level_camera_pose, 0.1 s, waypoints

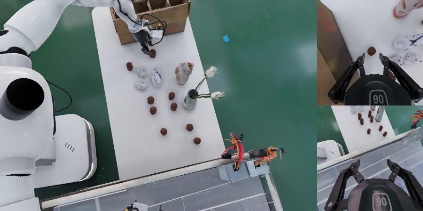R -40 995 -146, 20 85 48, 98 -13 -17, 95. L -49 1256 650, 27 96 -3, -7 -1 -100, 54. Camera 1333, 0 97 24, 100 0 0
R490749214520585548598487483095 L488814413527596497493499400054

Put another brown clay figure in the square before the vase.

R490748214519586548598487484094 L489819412527596497492499400055
